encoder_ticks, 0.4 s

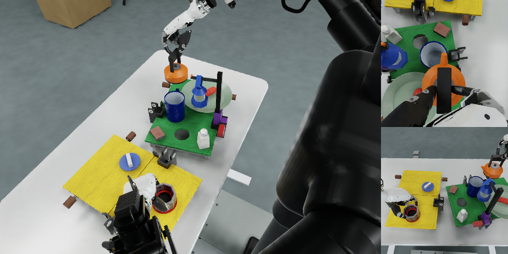R joints 93 -42 6 72 -54 36 -23, 514 -177 220, -5 42 -91, 99 11 0, 18, tips -17 122 198, -18 160 214, -29 117 165, -49 121 160, -70 124 156. L joints -69 62 8 -102 87 -7 -7, 332 182 51, -27 -42 -87, 84 -54 0, 63, tips 18 89 206, 19 180 207, 30 114 157, 51 119 153, 72 124 149. Camera 112 398 697, 33 -55 -77, -86 -51 0
3105,1568,2122,2870,1438,2454,1786,18,-17,122,198,-18,160,214,-29,117,165,-49,121,160,-70,124,156,1261,2755,2139,884,3040,1964,1971,63,18,89,206,19,180,207,30,114,157,51,119,153,72,124,149

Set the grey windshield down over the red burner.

3108,1571,2123,2888,1445,2448,1774,0,-17,122,198,-18,159,214,-29,117,165,-49,121,160,-70,124,156,1261,2755,2139,884,3041,1964,1971,75,18,89,206,19,180,207,30,114,157,51,119,153,72,124,149
